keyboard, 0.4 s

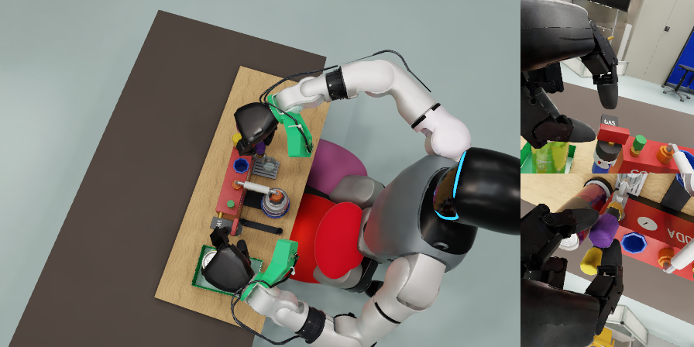R -5 924 311, -1 100 -2, -78 -2 -63, 24, tips 4 70 132, 2 103 125, -42 41 60. L -61 884 90, -10 81 57, 63 50 -60, 28, tips 4 -67 130, 1 -103 125, -42 -41 59. Camera 1110, 0 97 26, 100 0 0

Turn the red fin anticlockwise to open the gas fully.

R> x24 L> a4 f19 w2 k10 e5 j9 z7
